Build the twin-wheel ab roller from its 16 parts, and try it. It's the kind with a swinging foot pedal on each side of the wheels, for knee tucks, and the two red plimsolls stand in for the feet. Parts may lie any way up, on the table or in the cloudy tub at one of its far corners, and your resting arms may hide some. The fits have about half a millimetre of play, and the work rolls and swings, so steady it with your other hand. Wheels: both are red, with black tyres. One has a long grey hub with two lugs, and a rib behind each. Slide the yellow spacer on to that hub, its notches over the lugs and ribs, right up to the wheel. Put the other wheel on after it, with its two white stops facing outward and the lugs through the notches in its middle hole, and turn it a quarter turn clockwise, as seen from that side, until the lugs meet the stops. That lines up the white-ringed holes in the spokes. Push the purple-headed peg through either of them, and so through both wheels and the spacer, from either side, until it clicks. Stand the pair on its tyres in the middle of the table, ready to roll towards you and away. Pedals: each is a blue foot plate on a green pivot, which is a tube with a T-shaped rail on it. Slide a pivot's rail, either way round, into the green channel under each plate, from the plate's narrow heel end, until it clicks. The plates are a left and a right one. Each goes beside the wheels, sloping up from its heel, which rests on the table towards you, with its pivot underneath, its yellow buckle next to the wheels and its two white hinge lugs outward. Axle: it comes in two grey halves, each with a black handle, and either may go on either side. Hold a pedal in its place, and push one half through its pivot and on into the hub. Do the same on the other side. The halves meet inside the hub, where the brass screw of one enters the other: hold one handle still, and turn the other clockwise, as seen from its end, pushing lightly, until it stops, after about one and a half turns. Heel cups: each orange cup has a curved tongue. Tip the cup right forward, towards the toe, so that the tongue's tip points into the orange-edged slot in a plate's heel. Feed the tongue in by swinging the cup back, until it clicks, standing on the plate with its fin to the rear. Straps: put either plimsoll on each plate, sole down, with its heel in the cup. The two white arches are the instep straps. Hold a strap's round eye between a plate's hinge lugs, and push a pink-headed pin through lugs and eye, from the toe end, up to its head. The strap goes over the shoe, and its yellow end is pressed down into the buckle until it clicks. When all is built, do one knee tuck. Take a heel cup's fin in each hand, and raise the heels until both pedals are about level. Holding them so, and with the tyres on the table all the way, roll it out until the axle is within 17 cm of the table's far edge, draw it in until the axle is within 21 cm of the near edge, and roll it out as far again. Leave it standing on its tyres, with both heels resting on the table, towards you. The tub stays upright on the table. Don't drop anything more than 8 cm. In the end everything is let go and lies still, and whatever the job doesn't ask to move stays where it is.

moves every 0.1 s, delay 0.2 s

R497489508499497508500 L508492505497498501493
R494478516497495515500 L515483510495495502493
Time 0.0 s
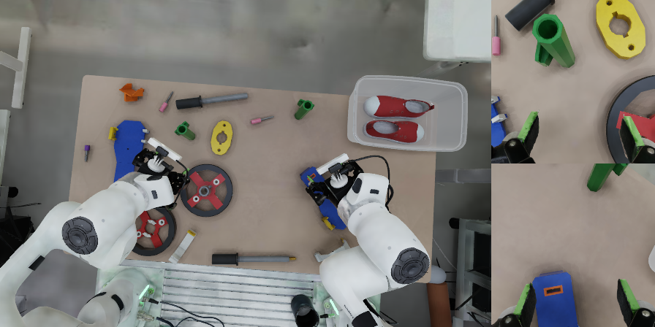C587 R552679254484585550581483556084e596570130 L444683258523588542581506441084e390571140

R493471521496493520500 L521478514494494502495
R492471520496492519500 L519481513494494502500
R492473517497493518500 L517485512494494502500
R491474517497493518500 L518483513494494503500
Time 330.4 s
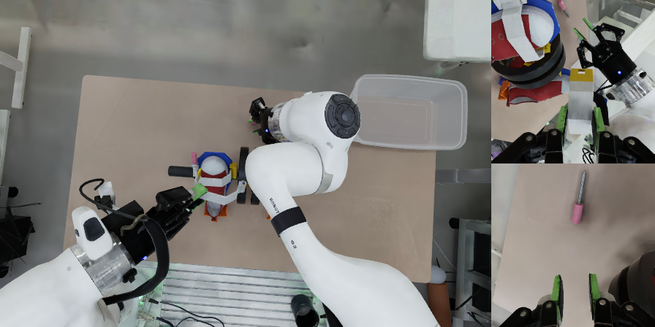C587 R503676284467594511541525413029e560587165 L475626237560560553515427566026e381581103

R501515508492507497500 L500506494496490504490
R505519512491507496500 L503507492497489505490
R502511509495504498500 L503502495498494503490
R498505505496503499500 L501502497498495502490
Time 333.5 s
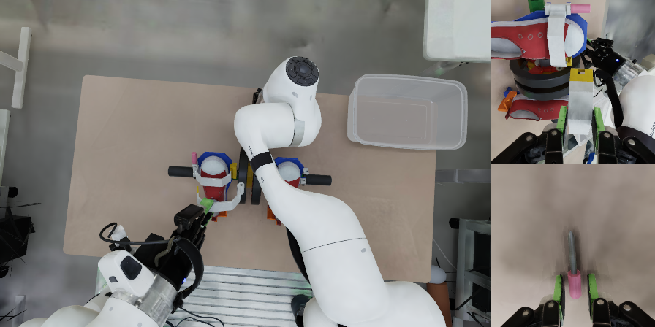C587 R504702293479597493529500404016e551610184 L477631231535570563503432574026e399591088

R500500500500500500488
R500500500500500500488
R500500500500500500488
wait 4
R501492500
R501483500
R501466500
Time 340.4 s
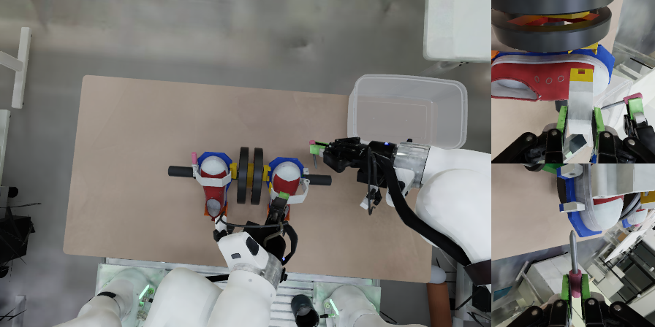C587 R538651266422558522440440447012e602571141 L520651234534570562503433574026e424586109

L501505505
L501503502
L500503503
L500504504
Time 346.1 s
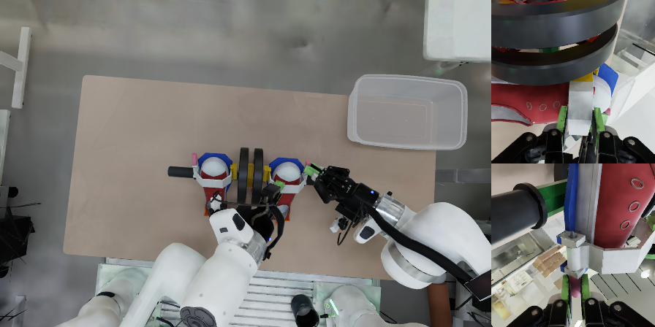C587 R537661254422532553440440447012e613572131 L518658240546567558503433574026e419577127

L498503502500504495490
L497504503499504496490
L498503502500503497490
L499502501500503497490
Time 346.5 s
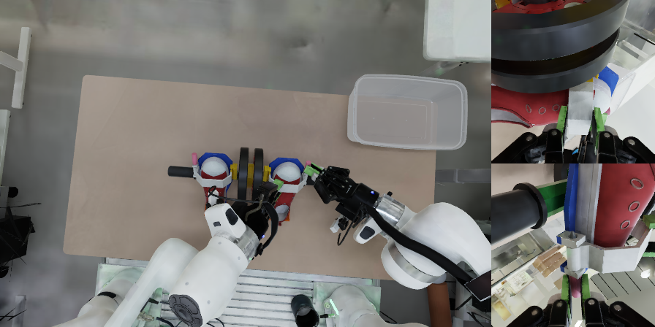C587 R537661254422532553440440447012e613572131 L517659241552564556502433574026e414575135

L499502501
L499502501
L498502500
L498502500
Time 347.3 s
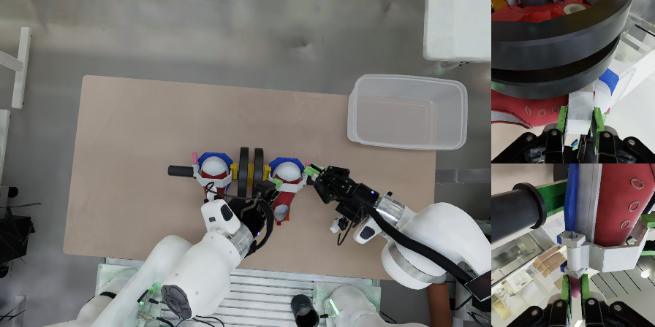C587 R537661254422532553440440447012e613572131 L517659241556562555502433574026e411573141

R499501500500500500514 L499502500500501501514
R499501500500500500509 L499502500500501501509
R499501500500500500509 L499502500499500500509
R500498502 L502501498
R500498502 L503499497
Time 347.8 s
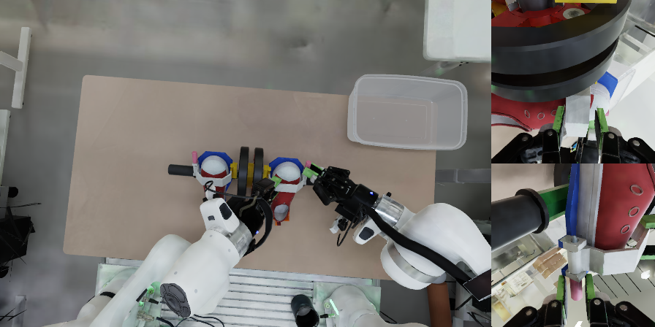C587 R537662253422533553440440447021e613572131 L516660242555563555502433574035e410573141

hold
hold
hold
hold
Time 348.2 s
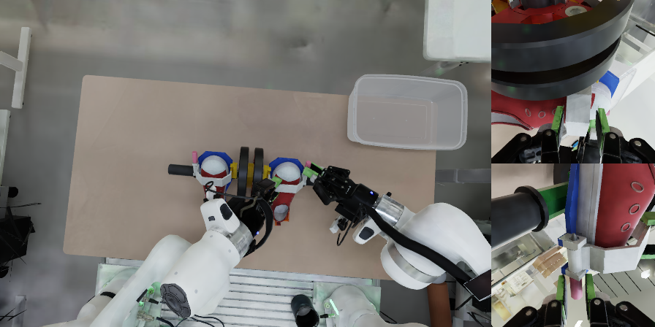C587 R537662254422532553440440447021e614572131 L517659242556562555502433574035e410573140

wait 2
R506497497 L496495496
R511495493 L493490492
R516490489 L489485488
R516489487 L488483488
R510493492 L491489493
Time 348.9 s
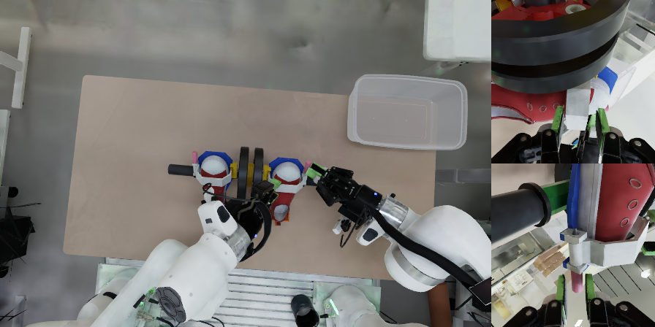C587 R540660252422532553440440447021e617572128 L515656239556562555502433574035e408573137

R513486489 L489482491
R518477486 L485471488
R516480488 L488475488
R506495493 L495494494
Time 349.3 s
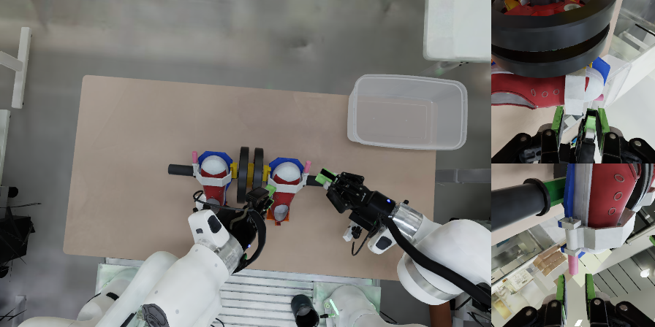C587 R546653248422532553440440447021e623575121 L511647235556562555502433574035e404573128

R497507499 L499507504
R498500502 L500501504
R501498500 L500497499
hold
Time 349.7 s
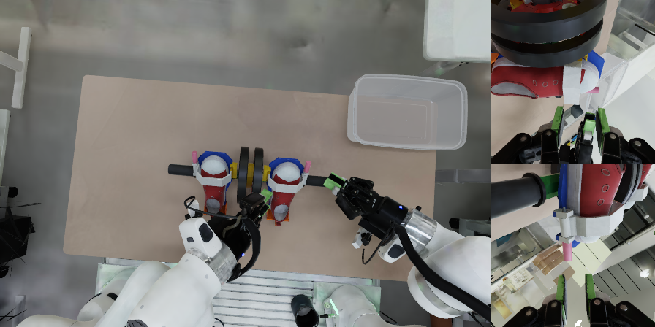C587 R548652247421532553440440447021e626577116 L510646234556562554502433574035e402574122

hold
hold
hold
hold
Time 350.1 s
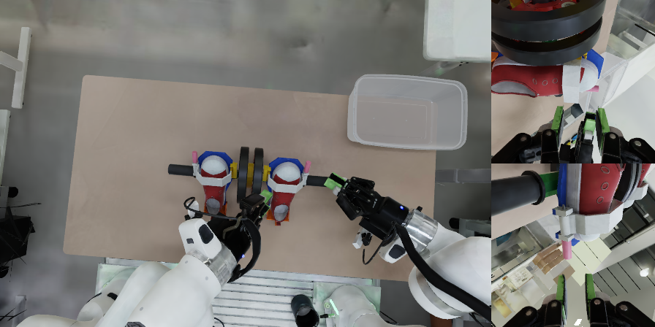C587 R548652247421532553440440447021e627577115 L510646234556563555502433574035e402574122

L501501499e500500500
L502503496500501501500e499500500
L503505492500503503500e498500500
L504508488500505505500e496499501
L503511484500507506500e493499501
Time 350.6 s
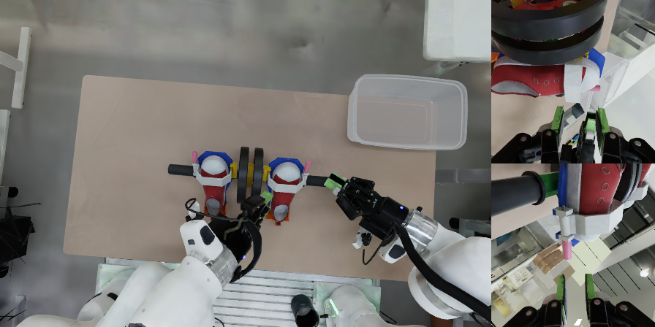C587 R548652247422532553440440447021e626577115 L510647232556564554505433574035e401574122

L502514480499508508500e492499502
L502517477499509509500e491499502
L501518476499510511500e491498503
L497521474500511512500e490498503
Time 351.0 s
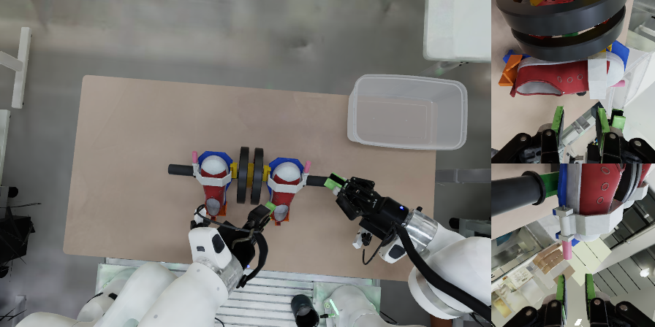C587 R548652247422532553440440447021e626577115 L512653224554570547522435573035e399574122

L494523472500511513500e489498504
L491525472501511514500e489498504
L487527473502511516500e489498505
L483527475503510517500e488498506
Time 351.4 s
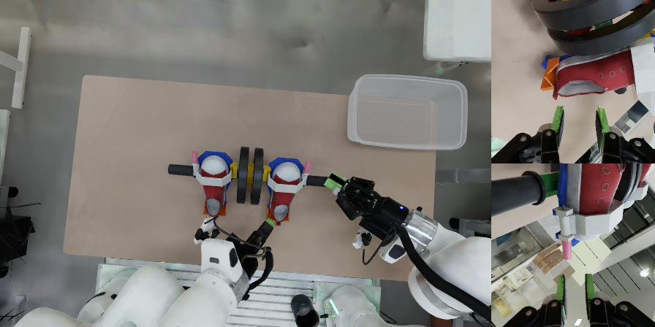C587 R548652247422532553440440447021e626577115 L510663212546580539547442566035e395573123

L479526477504510517500e488498507
L476526480505511517500e488498507
L473525484506511517500e489499508
L472522488507510517500e489499509
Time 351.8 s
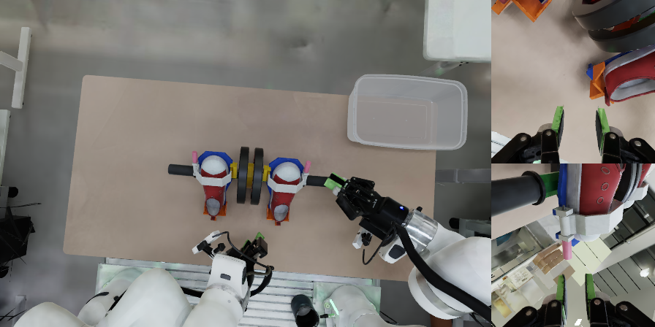C587 R548652247422532553440440447021e626577115 L501675202529588537571454553035e390573125

L471519492509509517500e490499509
L471516497510509517500e490499510
L472514500511509515500e491499510
L474511503511509514500e491499511
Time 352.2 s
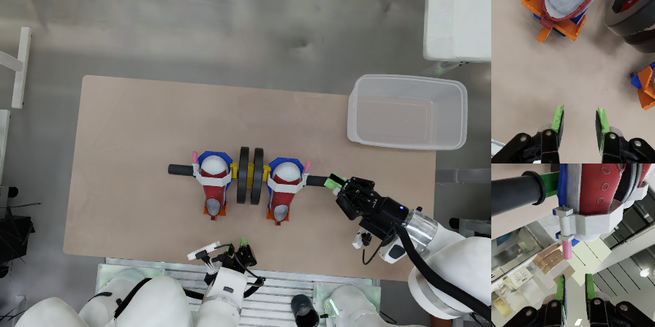C587 R548652247422532553440440447021e626577115 L489683198512588545588470536035e386572128

L476508506512509513500e492499511
L480504508512509512500e493499511
L484502510513509510500e494499510
L486501510512508508500e495500510
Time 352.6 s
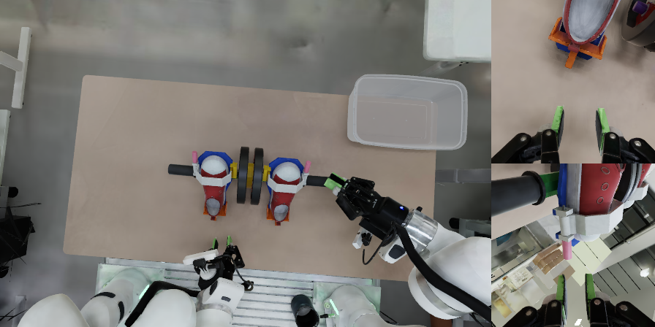C587 R548652247422532553440440447021e626577115 L478687200502580560597484519035e383572131

L489499510512508507500e495500510
L493496510511507506500e496500510
L496495509510507505500e497500509
L497496507509506504500e498500508
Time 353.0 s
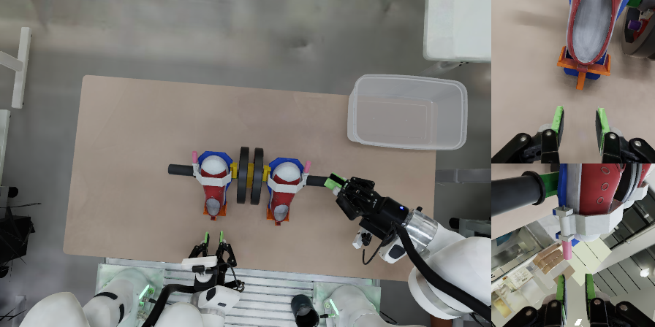C587 R548652247422532553440440447021e626577115 L474686204501568573600493505035e381572135

L498497506508505503500e499500506
L500497504506505502500e499500505
L500498503504503502500e499500504
L499500502e500500504
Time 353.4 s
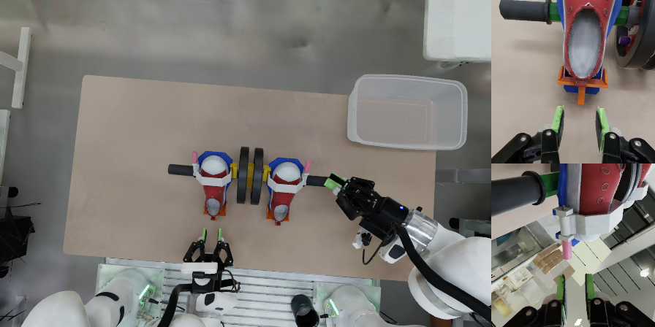C587 R548652247422532553440440447021e626577115 L473684207505559581600498496035e380572137

Le500500502
hold
hold
hold
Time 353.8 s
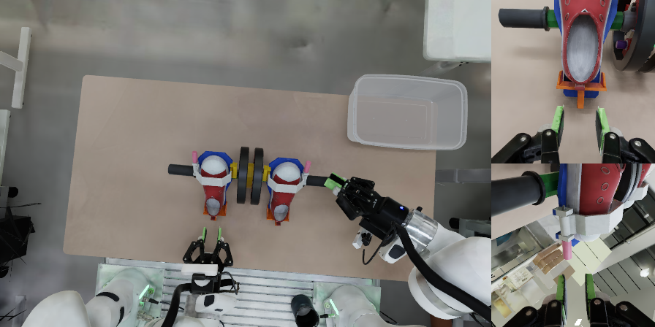C587 R548652247422532553440440447021e626577115 L473683207505557582600499495035e380572138

hold
hold
hold
hold
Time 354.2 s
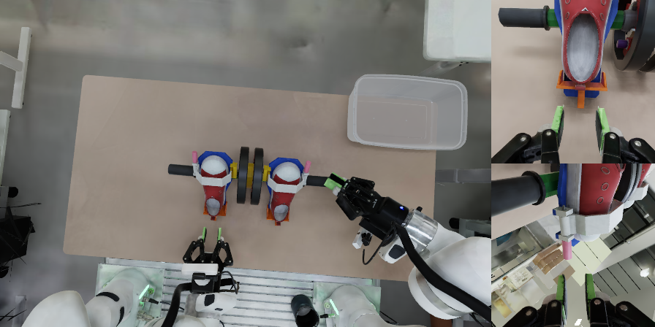C587 R548652247422532553440440447021e626577115 L473683207504558582600499495035e380572138

hold
R497495496501494495500
R495491492503487490500
R494487491502484489500
R496490491502485489500
R495492491502485488500
R495491492502485488500
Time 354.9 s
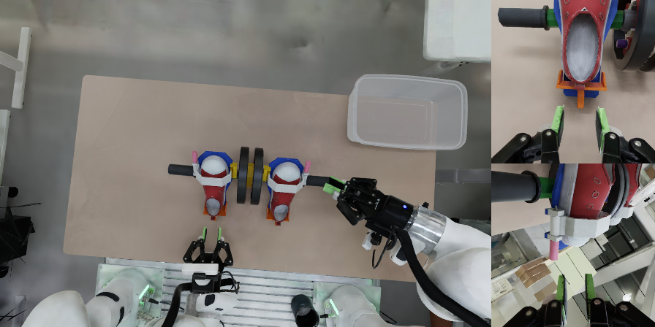C587 R545647243418542538444453432021e625577113 L473684207504558582600499495035e380572138

R495491492502485489500
R496492492503485489500
R496493492503485488500
R496494492502486488500
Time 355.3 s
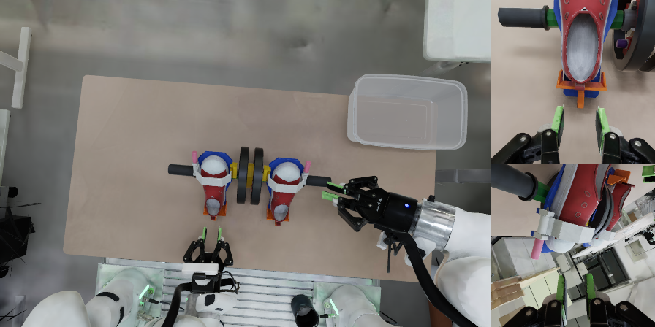C587 R543643239419554523454466418021e622576113 L473684207504558582600499495035e380572138

R496495492502486488500
R496496492503486488500
R496497493503486487500
R496498492503486487500
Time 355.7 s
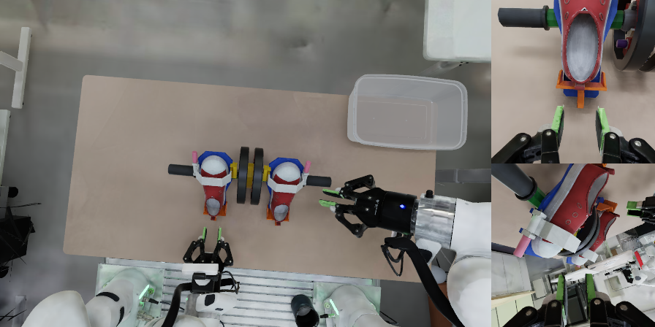C587 R541641235426567509468477408021e618574115 L473684207504558582600499495035e380572138

R496499492503486487500
R496499492504486488500
R496501493504486487500
R496502493504487487500
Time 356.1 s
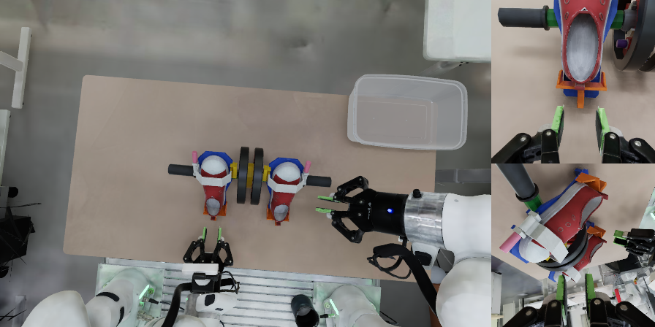C587 R538640231439579500485488402021e615573117 L473684207504558582600499495035e380572138

R496503493504487487500
R496503492504487487500
R497504493504487487500
R496504494505487487500
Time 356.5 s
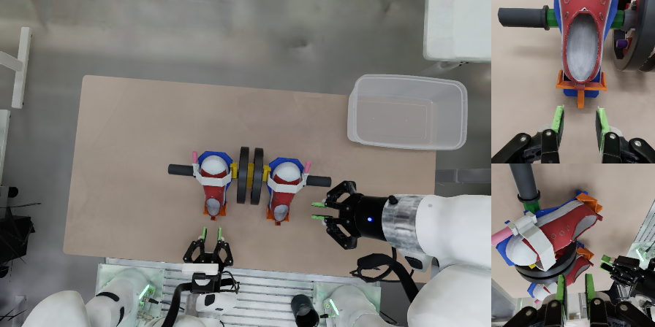C587 R536641227456590495503496400021e612572119 L473684207504558582600499495035e380572138

R496506493505487488500
R496506493506487488500
R497507493506487487500
R497507493506488487500
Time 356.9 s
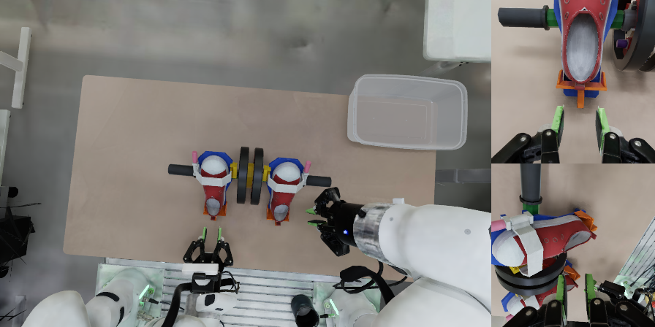C587 R534643224473596496523503403021e609571120 L473684207504558582600499495035e380572138

R496508493507488488500
R496509494507488488500
R496511493508488488500
R496511494508488488500
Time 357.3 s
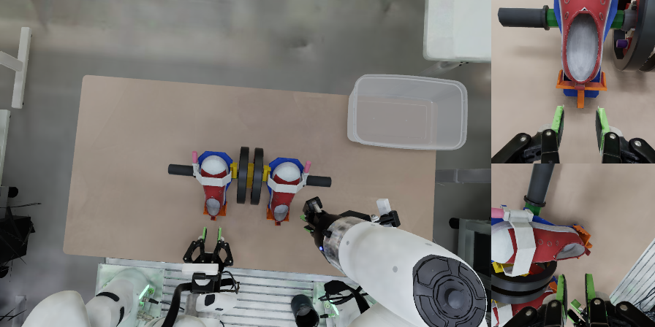C587 R532646220491600504542507410021e608571120 L473684207504558582600499495035e380572138

R496511494509488489500
R497511493509488489500
R497513493509487489500
R496514493509488489500
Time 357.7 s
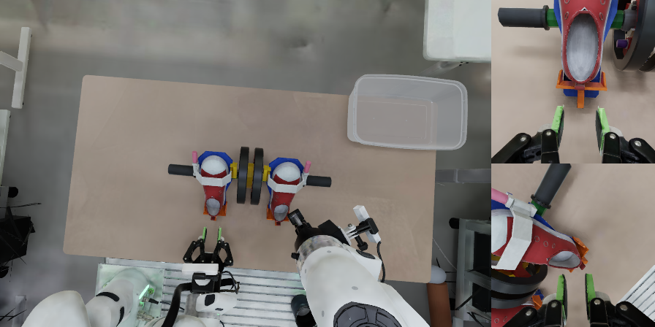C587 R530650217506598517560510420021e607571118 L473684207504558582600499495035e380572138

R495515494510488490500
R496516493511488490500
R497517493511488491500
R496518494511488492500
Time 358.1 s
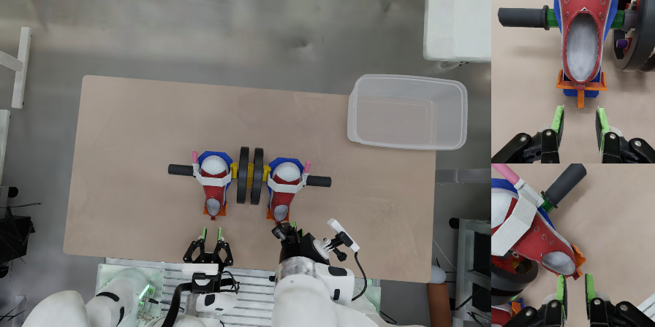C587 R528657214517593533575510435021e607571116 L473684207504558582600499495035e380572138

R495519494511487492500
R495520494511487492500
R495521494511488493500
R495521494512488493500
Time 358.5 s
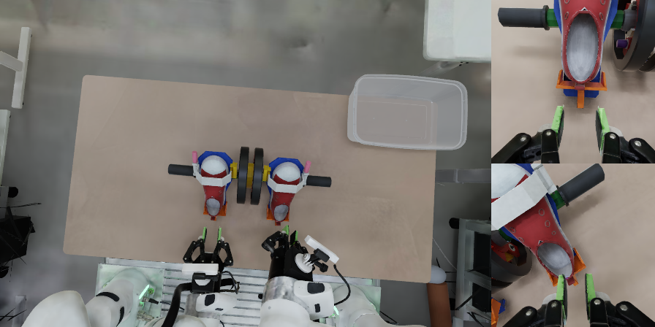C587 R526665211519584551588509453021e607572113 L473684207504558582600499495035e380572138

R495522494512487493500
R495523494512487493500
R498513498507493497500
R497512498506494497500
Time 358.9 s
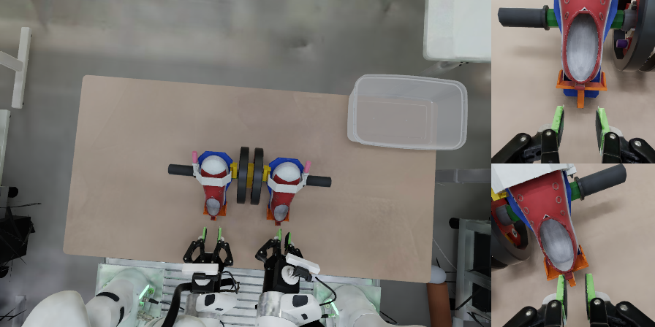C587 R524674208516571568596506472021e605572111 L473684207504558582600499495035e380572138

R495510499507492496500
R496516496508492496500
R498509499504495498500
R497505500503496498500
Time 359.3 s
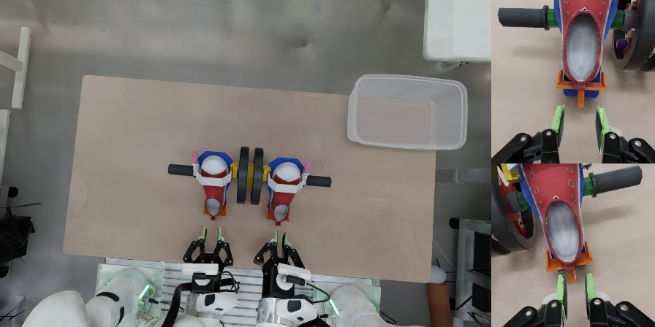C587 R522679206512564576598503482021e603572110 L473684207504558582600499495035e380572138

R497506499504496498500
R498509498504496498500
R498507500503496498500
R498506500503497498500
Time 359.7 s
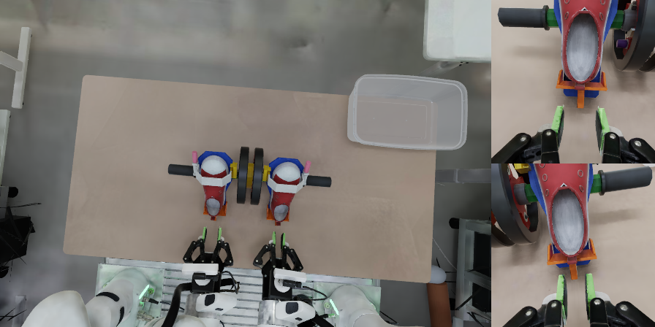C587 R522682205509559580599501488021e600572110 L473684207504558582600499495035e380572138

R498507499504497498500
R498506499503497498500
R499502500
R500500501
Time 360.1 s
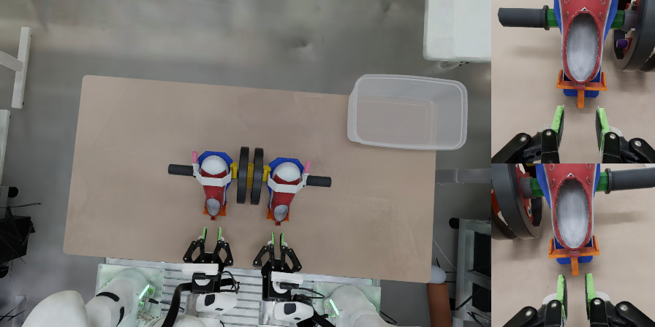C587 R521684204506555583600499493021e598572111 L473684207504558582600499495035e380572138

hold
hold
R500506508 L501506507500501500488
R501513514 L501513513500501499488
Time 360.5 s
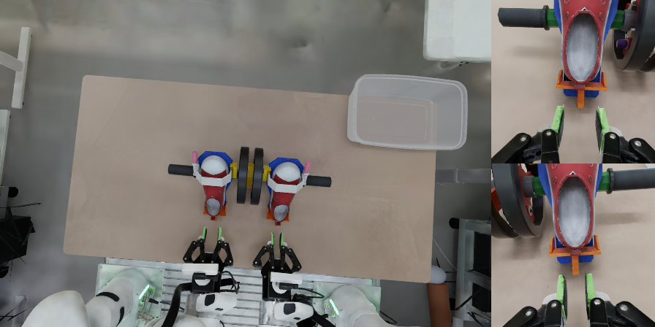C587 R521684204506555583600499493021e597571113 L473684207504558582600499495035e381572138

R501517517 L502517517500501499491
R499513514 L503513513
R499506509 L503507508
R500506507 L501505507
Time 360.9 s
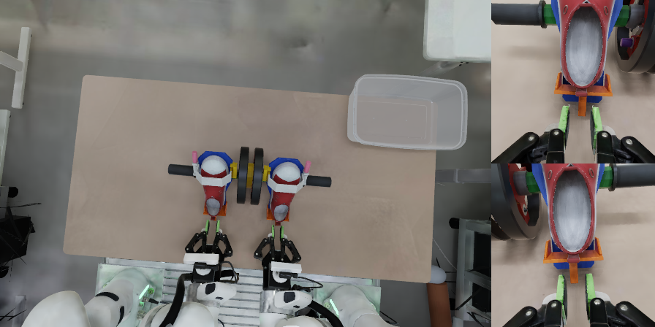C587 R521689210506555583600499493021e592570117 L473689213505558582600499494023e385571140

R500505507 L500505508
R500505508 L501505508
R499503505 L502504504
R499503504 L502503504
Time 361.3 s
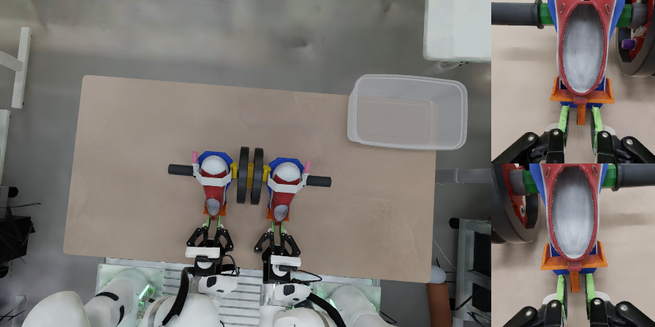C587 R522691213506555583600499493021e590570121 L473691216505558582600499494023e389571142

R500504505 L501503505
R500505507 L501505507
R500504506 L501504505
R499501503500499501479 L501502502500500499477
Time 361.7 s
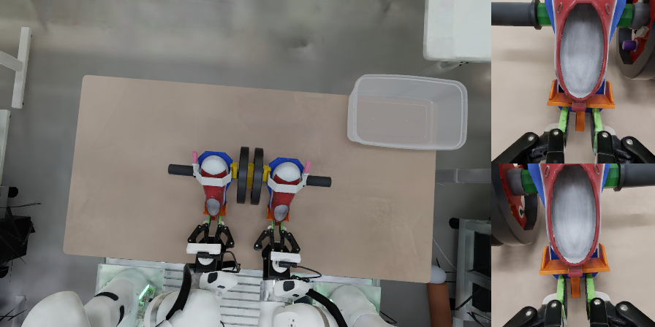C587 R522693215506555583600499493021e588570123 L473692217505558582600499494023e391571143

R500500501501500501479 L500500500500500499477
R501500500500500500482 L500500500500500499480
R501500500500500500491 L500500500500500500490
R500500500500500500491 L500500500500501500491
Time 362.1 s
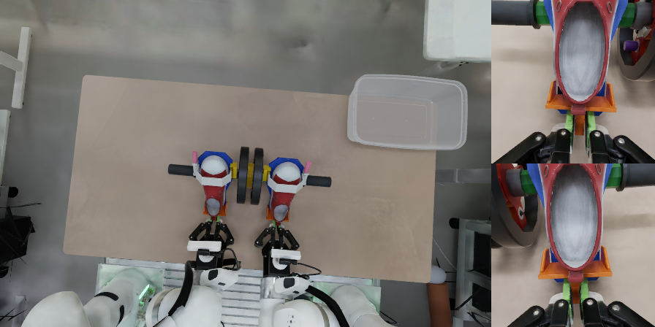C587 R521693215505555583600500494010e588570124 L474693218505557582600498495010e392571143

R500500500500500500491 L500500500500501500491
L500500500500500499491
hold
hold
